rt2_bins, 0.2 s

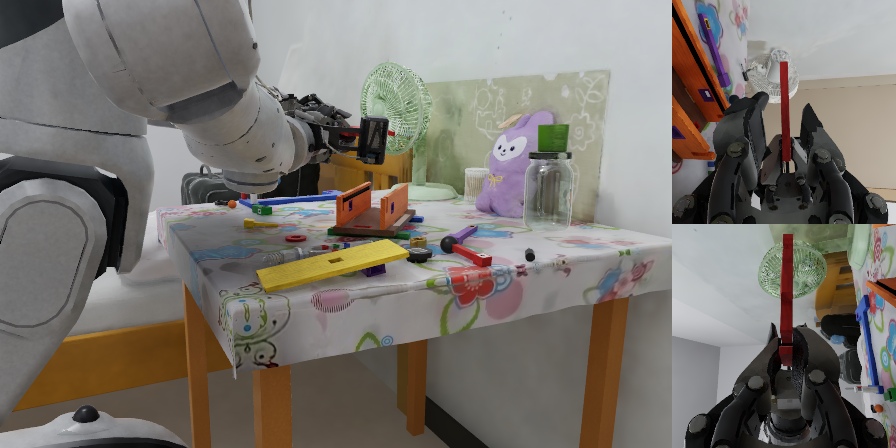R 369 6 181, 82 56 8, -2 17 -98, 8. L 394 60 189, 76 -63 -13, 2 -18 98, 25. Camera -22 -813 207, 41 89 -20, 91 -42 0

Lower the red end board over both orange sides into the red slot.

0 128 128 128 128 128 128 255 140 119 126 127 130 130 203
